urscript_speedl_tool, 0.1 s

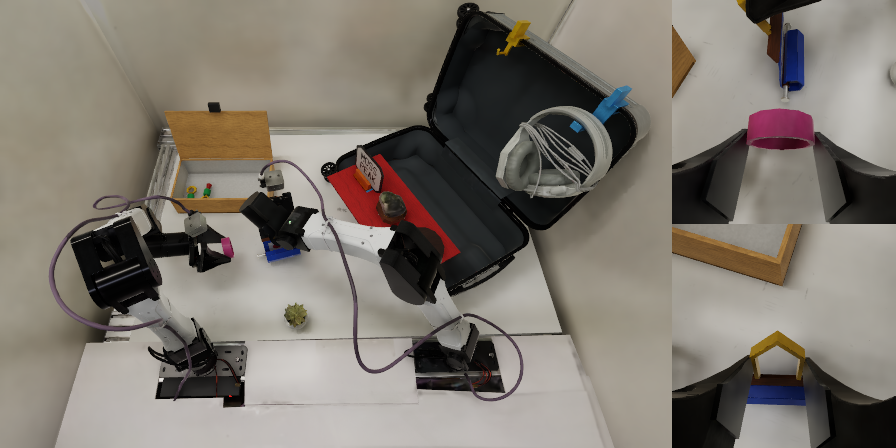R -147 831 511, -25 62 75, 96 2 29, 43. L -276 854 438, 90 33 29, 33 -8 -94, 56. Camera 950, 1 86 52, 100 -2 0

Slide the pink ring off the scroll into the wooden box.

speedl(in_tool([0.104, -0.005, -0.057, 0.01, 0.55, 0.00]), a=5) # right
rq_move(255) # right
speedl(in_tool([0.000, 0.000, 0.000, 0.00, 0.00, 0.00]), a=5) # left
rq_move(210) # left
